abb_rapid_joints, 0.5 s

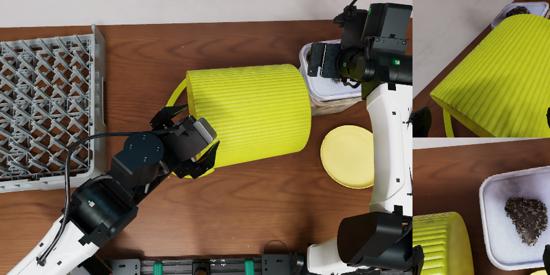R joints -8 98 98 -52 -9 -3, 448 -300 277, 62 6 -78, -2 -100 -9, 90. L joints -43 65 54 -14 -1 18, 282 -8 306, 69 -61 -40, -72 -62 -30, 90. Camera 66 -15 885, 32 -1 -95, -3 -100 0
T_ROB_R: MoveAbsJ [-8.0,98.2,97.8,-52.3,-8.8,-3.1], vmax, fine, tool0;
T_ROB_R: g_MoveTo 89.8;
T_ROB_L: MoveAbsJ [-43.5,64.8,54.3,-13.8,-0.9,17.7], vmax, fine, tool0;
T_ROB_L: g_MoveTo 89.8;

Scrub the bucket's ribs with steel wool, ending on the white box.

T_ROB_R: MoveAbsJ [-13.0,101.2,94.9,-47.8,-8.8,-10.3], vmax, fine, tool0;
T_ROB_R: g_MoveTo 90.6;
T_ROB_L: MoveAbsJ [-47.5,71.7,51.9,-7.4,-6.3,23.5], vmax, fine, tool0;
T_ROB_L: g_MoveTo 90.6;
